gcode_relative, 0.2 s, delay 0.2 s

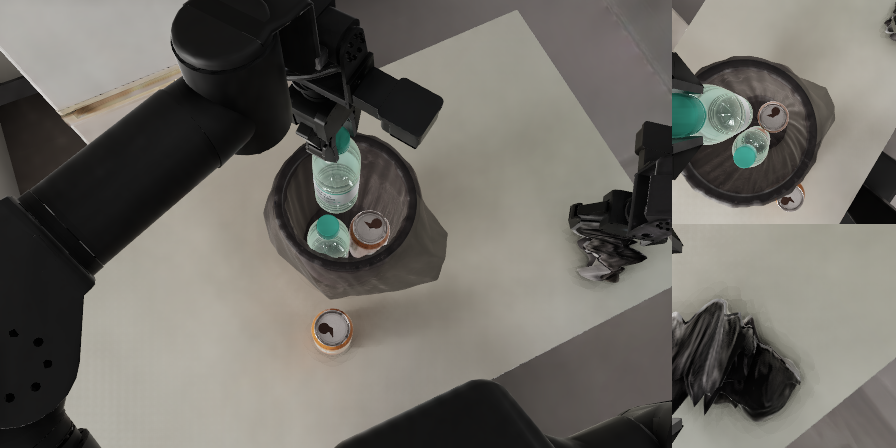R 235 -468 67, 0 0 -100, -59 -81 0, 106. L 432 -69 374, -11 -8 -99, -57 82 0, 33. Camera 157 42 1050, 25 -10 -96, -37 -93 0

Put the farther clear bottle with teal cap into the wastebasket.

T1 G91 G1 X0.0 Y0.0 Z0.0 A0.0 B0.0 C0.0 S106.2
T2 G91 G1 X0.8 Y0.4 Z-11.7 A0.1 B-0.1 C0.0 S22.5
